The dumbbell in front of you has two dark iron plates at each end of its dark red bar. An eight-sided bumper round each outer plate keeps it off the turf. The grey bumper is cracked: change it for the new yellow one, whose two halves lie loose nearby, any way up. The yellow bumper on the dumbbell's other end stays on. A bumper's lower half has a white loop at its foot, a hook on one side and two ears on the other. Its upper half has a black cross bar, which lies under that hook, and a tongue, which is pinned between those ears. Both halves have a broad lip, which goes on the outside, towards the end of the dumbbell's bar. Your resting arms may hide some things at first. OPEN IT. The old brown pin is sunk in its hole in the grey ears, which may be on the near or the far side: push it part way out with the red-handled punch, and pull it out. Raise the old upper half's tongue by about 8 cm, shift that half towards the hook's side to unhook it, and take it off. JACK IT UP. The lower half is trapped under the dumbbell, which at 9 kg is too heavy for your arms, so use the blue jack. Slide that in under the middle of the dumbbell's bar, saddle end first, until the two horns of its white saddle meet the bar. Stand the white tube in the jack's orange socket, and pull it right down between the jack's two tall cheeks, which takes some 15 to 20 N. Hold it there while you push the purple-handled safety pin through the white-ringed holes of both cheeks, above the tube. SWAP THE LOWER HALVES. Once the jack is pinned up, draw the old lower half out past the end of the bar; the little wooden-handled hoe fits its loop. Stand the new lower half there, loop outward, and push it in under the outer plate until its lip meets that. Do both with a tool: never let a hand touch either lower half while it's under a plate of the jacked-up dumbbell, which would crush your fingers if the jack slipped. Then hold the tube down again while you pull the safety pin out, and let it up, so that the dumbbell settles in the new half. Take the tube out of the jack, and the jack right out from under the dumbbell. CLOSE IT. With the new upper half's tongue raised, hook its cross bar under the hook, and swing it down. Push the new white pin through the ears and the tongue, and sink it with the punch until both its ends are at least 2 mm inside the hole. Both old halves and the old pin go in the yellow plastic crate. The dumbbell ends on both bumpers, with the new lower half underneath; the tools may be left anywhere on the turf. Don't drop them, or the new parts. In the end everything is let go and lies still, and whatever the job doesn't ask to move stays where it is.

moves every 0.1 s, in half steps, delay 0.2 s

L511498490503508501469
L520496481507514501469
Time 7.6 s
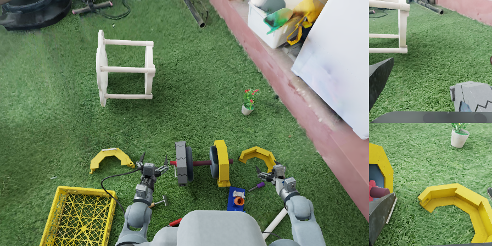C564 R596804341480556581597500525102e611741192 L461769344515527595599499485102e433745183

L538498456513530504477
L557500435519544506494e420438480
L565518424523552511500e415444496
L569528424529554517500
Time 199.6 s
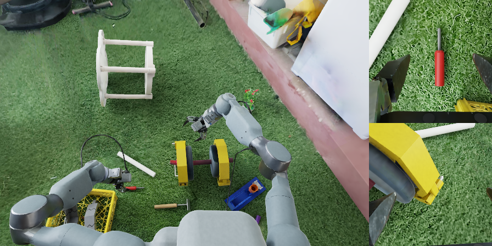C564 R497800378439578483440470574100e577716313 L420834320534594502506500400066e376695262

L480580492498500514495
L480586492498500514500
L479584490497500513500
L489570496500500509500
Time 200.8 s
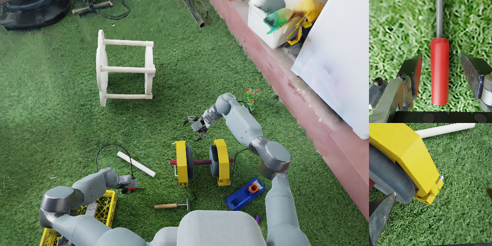C564 R497800378439578483440470574100e577716313 L417864319522598502506501400037e385713273

L504500503500500500482
L504500503500500500481
L504500503500500500481
L504500503
L504500503
L504500503
L504500503
L504486503
L504472503
L511450517
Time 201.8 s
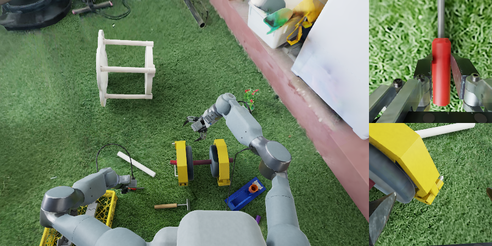C564 R497800378439578483440470574100e577716313 L417864319522598502506500400020e385712273

L521438532
L542436566
L552442586
L564448604
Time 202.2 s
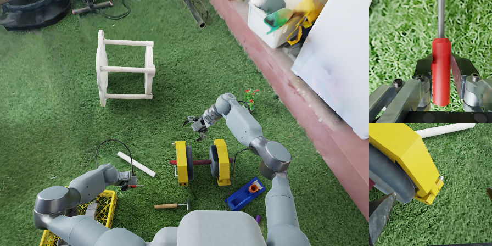C564 R497800378439578483440470574100e577716313 L419855322521598501506500400020e384708273

L568452611
L563462616e543524554
L560470618e551530557
L561478615501496502490
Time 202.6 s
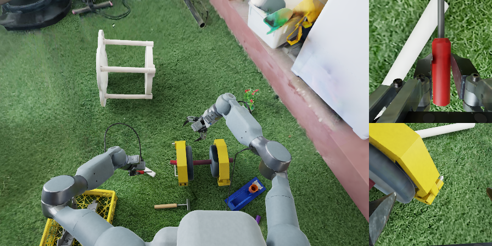C564 R497800378439578483440470574100e577716313 L431845342522598501505500400020e389708282

L559482616
L554480611
L546482604
L534486581
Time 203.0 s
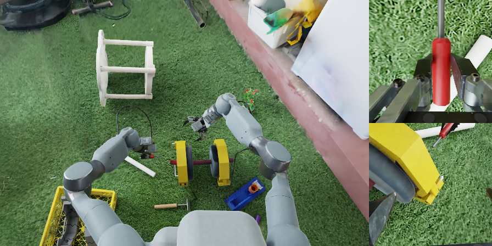C564 R497800378439578483440470574100e577716313 L445841363521598501506499400020e402713295

L533488562
L523494531
L522496516
L510498506
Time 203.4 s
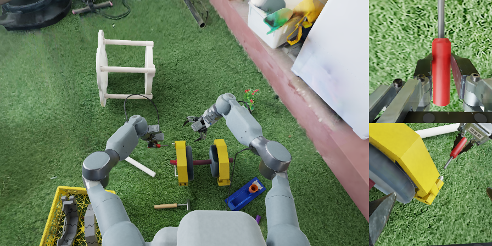C564 R497800378439578483440470574100e577716313 L454839377521598501506500400020e414716304

L506498504
L500498504
L500498504
L502498504
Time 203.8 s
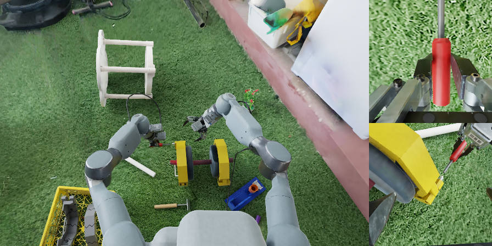C564 R497800378439578483440470574100e577716313 L456839378520598501507500400020e416716305

L504498503
L504498503
L504498503
L504498503
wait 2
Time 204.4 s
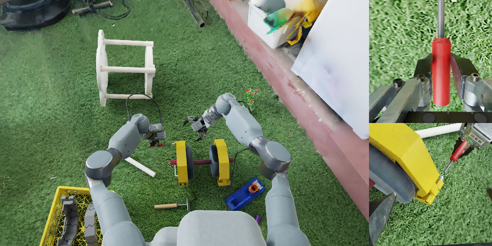C564 R497800378439578483440470574100e577716313 L455839378520598501507500400020e416716305

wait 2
L504496500
L511496499
L518496500
L522500500
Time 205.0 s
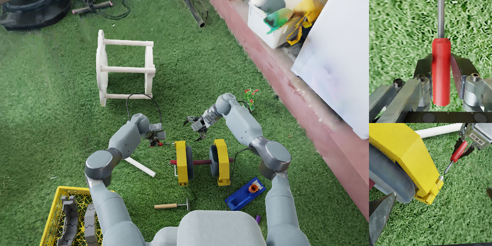C564 R497800378439578483440470574100e577716313 L456838379521598502507500400020e416716305

L527500500
L526500498
L529498499
L536498500
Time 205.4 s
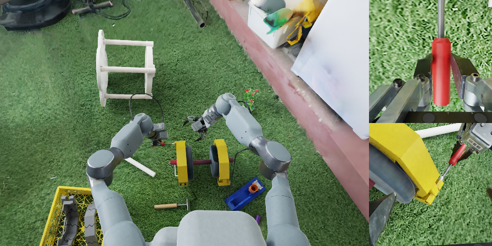C564 R497800378439578483440470574100e577716313 L459838379520598502508500400020e417716306

L530498498
L519498497
L513500498
L510500497
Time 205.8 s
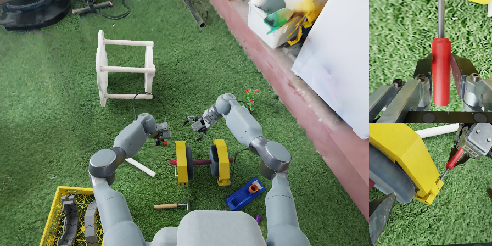C564 R497800378439578483440470574100e577716313 L463838379520598502507500400020e419716307

L508500498
L508500498
L508500498
L508500498
L508500498
L508500498
L508498498
L508498498
L508498498
L504496498
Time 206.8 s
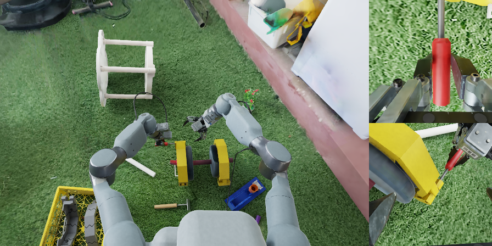C564 R497800378439578483440470574100e577716313 L464838379520598502507500400020e419716307

L502496499
hold
hold
hold
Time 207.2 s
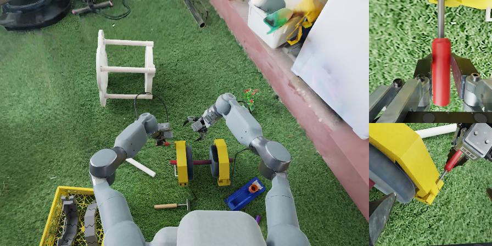C564 R497800378439578483440470574100e577716312 L465838379521598502507500400020e419716307

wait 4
R515496503500504504500 L486500498
R532492506501508506500 L472500498
R564488510500518513500 L456504489
R577482510500522522500 L451506478
R587484512500524522500 L448514446503500501490
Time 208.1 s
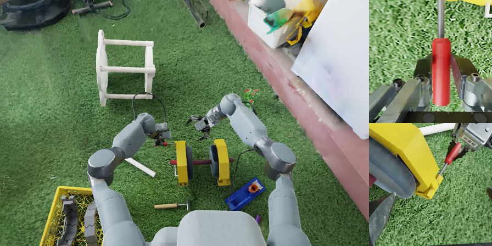C564 R502799379436575486445467577100e583716311 L462837378521598502507500400020e417716305

R577484510501522520500 L451520417
R550486506501514515500 L461518388497502499490
R530490502500508509500 L473510381496502496490
R507494501500504504500 L491518377494502496490
